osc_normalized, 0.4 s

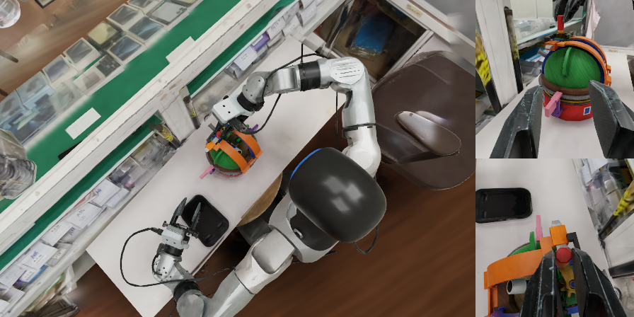R 298 24 198, 6 76 -65, 100 -7 2, 11. L 213 201 157, 45 -89 5, -89 -45 0, 33. Camera 82 155 919, 18 -16 -97, -67 -74 0

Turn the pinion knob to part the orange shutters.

[-0.033, -0.027, 0.000, 0.000, 0.000, 0.000, 1.00, 0.000, 0.000, 0.000, 0.000, 0.000, 0.000, 0.22]
